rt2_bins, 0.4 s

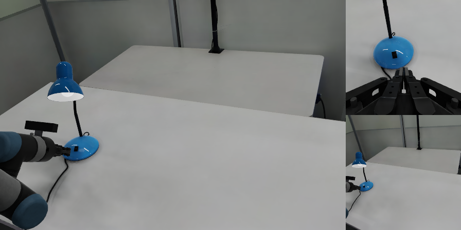R 452 176 113, 67 29 -68, 32 -94 -8, 1. Camera 18 -619 727, 67 50 -55, 52 -84 -13

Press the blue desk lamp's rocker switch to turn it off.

0 143 144 103 124 102 156 255
